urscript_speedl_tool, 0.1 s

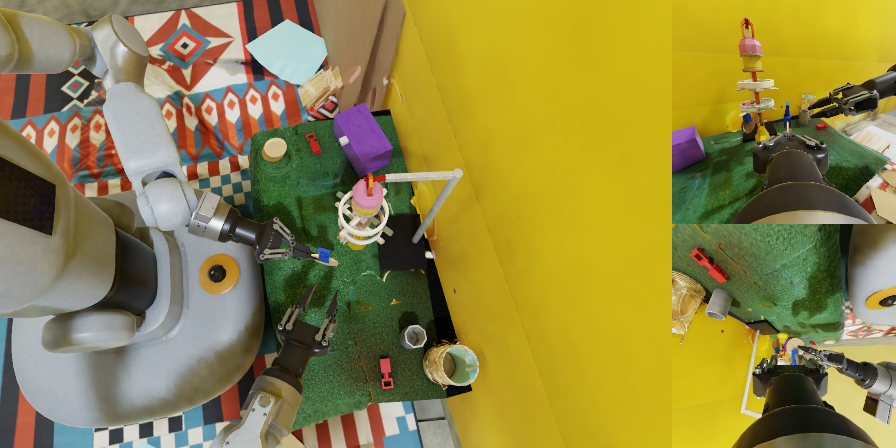R -20 697 125, 34 42 84, -94 9 34, 40. L -38 736 198, 91 34 -26, -27 0 -96, 2. Camera 848, 0 94 35, 100 0 0

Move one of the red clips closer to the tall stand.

speedl(in_tool([0.173, -0.150, -0.059, -0.47, 0.62, -0.23]), a=5) # right
rq_move(155) # right
speedl(in_tool([-0.020, -0.068, 0.082, 0.13, -0.06, -0.03]), a=5) # left
rq_move(255) # left
